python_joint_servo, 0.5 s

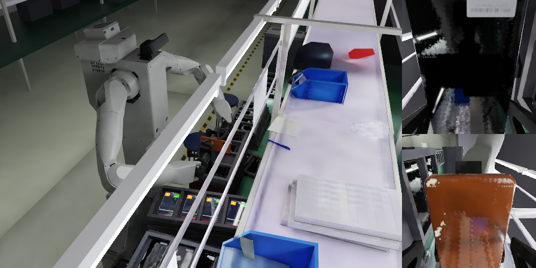R joints -46 -56 84 107 47 31 -25, 420 11 474, -1 100 0, 1 0 100, 88. L joints 41 57 -75 -103 -49 -40 -25, 455 44 476, 1 -100 -1, -1 1 -100, 78. Camera 921 -1433 1603, -30 77 -56, 93 36 0
right.servo_j([-0.796, -0.979, 1.467, 1.869, 0.814, 0.537, -0.432])
right.gripper.move(0.088)
left.servo_j([0.709, 0.998, -1.301, -1.794, -0.852, -0.690, -0.442])
left.gripper.move(0.078)

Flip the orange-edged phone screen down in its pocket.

right.servo_j([-0.797, -0.951, 1.465, 1.870, 0.807, 0.518, -0.412])
right.gripper.move(0.090)
left.gripper.move(0.064)
